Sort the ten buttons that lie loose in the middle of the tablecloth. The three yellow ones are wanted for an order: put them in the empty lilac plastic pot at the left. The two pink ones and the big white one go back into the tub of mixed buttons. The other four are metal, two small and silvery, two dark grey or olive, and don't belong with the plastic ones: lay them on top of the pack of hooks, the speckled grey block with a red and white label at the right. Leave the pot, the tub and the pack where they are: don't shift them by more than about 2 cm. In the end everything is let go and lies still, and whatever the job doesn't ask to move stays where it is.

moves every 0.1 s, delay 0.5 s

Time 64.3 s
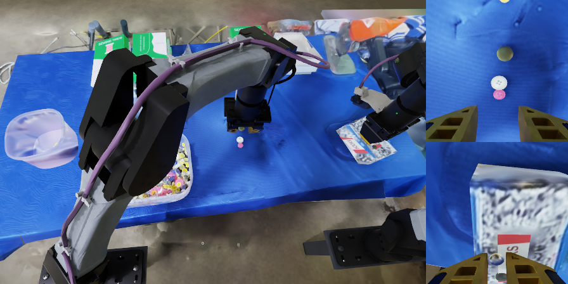C565 R603630316498600495591503542010 L520631321503600501600497498029

R502491500503498500491 L500519496500499504500
R501492500 L499512498
R500495500 L499505500
R500497499
R499499498
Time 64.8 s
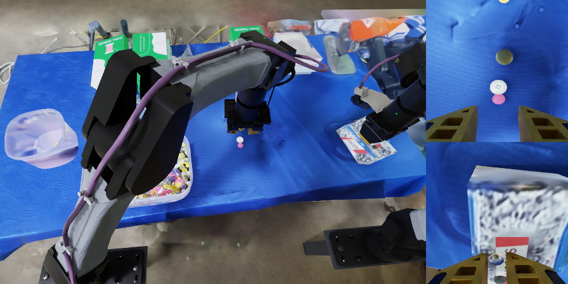C565 R604629316499600496590503543010 L521634321502600501600498498029

hold
hold
hold
hold
hold
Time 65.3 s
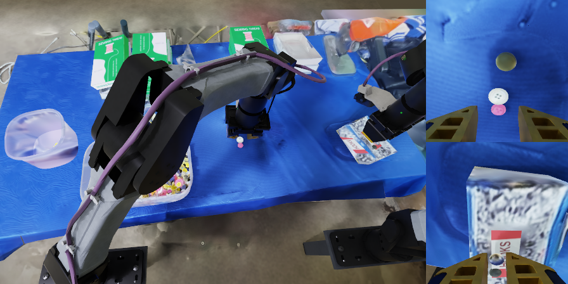C565 R604628317499600499590501544010 L521637320500600501600500499029

hold
hold
hold
hold
R500499501500501500514 L500501499
